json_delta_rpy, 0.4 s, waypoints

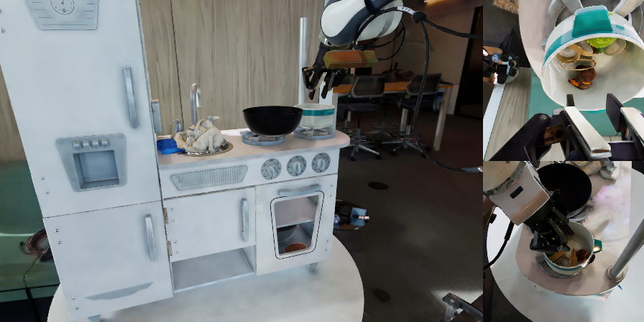R 679 -98 571, 47 -15 -87, 29 96 -1, 38. Camera 1 543 669, 83 -45 -32, -48 -87 -3

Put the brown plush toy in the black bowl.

{"arm": {"position": {"x": 35.0, "y": -5.5, "z": -64.5}, "rotation": {"roll": 0.8, "pitch": -0.4, "yaw": 0.0}, "grip": 0.43}}
